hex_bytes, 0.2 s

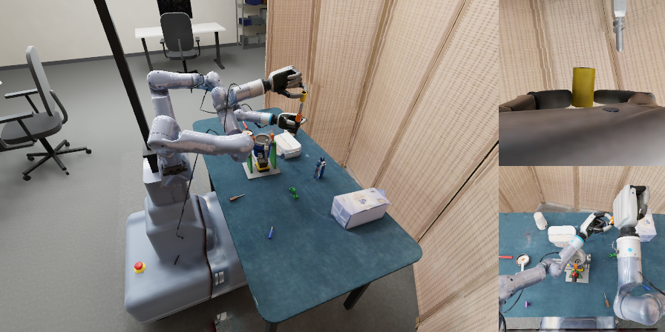R 199 362 836, 69 44 -57, 70 -19 69, 20, tips -7 110 106, -24 131 133, -28 82 82, -48 88 81, -64 89 70. L 205 525 904, 11 -30 -95, 99 1 11, 23, tips -17 108 103, -2 131 135, 8 89 66, 27 85 67, 45 85 61. Camera 873, -1 65 76, 100 1 0

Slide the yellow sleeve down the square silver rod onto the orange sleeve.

7DC914766786795738FFF800800800800800800800800800800800800800800800800800800800800800FFF800800800800800800800800800800800800800800800
